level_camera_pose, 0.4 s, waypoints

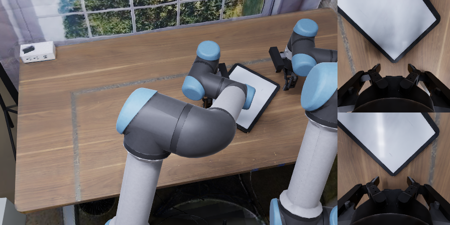R 457 1188 901, -3 100 -1, -16 0 99, 85. L 137 1188 803, 3 100 0, 16 0 -99, 85. Camera 1238, 0 85 53, 100 0 0
R614797475497600499484500599085 L534797451503600500516500401085

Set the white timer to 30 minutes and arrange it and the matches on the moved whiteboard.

R615805475500600499484501599085 L534805450500600500516500401085
